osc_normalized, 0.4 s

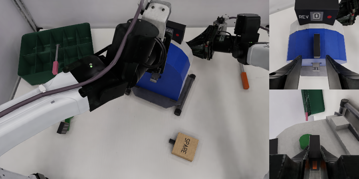R 486 -126 154, 39 88 -26, -10 -24 -97, 16. L 358 -12 286, 85 -36 -38, -39 -92 0, 41. Camera -3 6 703, 50 7 -86, 4 -100 -5

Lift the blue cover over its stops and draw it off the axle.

[0.000, 0.000, 0.000, 0.000, 0.000, 0.000, 0.92, 0.000, 0.000, -0.001, 0.006, 0.006, 0.007, 0.06]
